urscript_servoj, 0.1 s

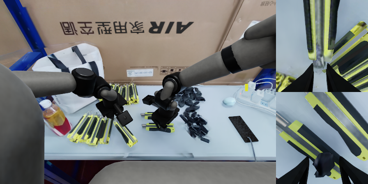R joints -84 15 -111 -86 113 40 17, 379 -52 30, -1 0 -100, 71 -70 -1, 46. L joints -58 63 -77 -118 -29 -1 -66, 392 156 64, 0 0 -100, -62 78 0, 18. Torso joints 605. Base. Camera 66 60 550, 70 -1 -72, 0 -100 1
servoj([-1.4731, 0.2595, -1.9377, -1.5014, 1.9705, 0.7065, 0.2915]) # right
rq_move(123) # right
servoj([-1.0082, 1.1018, -1.3485, -2.0679, -0.5036, -0.0128, -1.1442]) # left
rq_move(203) # left
set_torso([0.605])
set_base([0.000, 0.000, 0.0000])

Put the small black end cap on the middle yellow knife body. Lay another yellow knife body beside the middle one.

servoj([-1.4826, 0.2603, -1.9374, -1.5052, 1.9705, 0.7065, 0.2915]) # right
rq_move(121) # right
servoj([-1.0085, 1.1018, -1.3567, -2.0789, -0.5001, 0.0271, -1.1470]) # left
rq_move(255) # left
set_base([0.000, 0.000, -0.0007])
